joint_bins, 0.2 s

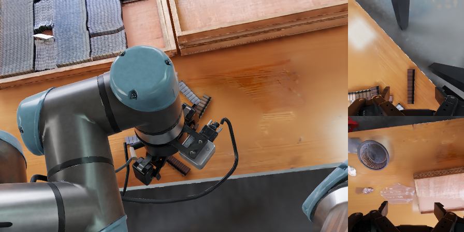R joints 46 -127 112 -96 -70 -41, 374 -361 412, 48 1 -88, -2 100 0, 88. L joints 18 -103 147 -134 -90 -126, 215 79 39, 0 0 -100, -81 59 0, 88. Camera 7 5 713, 39 10 -91, 4 -100 -9

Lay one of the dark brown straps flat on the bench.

128 128 128 128 128 128 255 129 130 128 127 128 129 135
